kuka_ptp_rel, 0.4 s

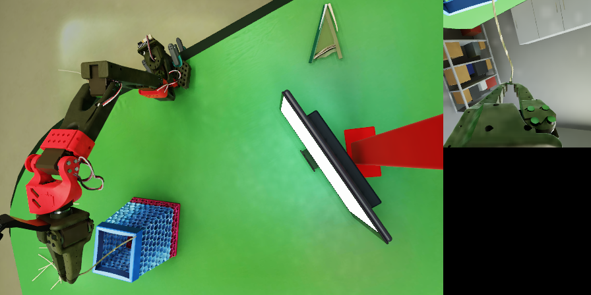R joints 24 8 -39 42 77, 314 -135 288, 89 -40 -22, 45 86 25, 9. Camera 275 195 557, -15 -25 -96, 35 89 -29

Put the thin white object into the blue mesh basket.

PTP_REL {A1 2.54, A2 4.37, A3 -1.42, A4 -6.26, A5 2.83}
GRIP(5.1)
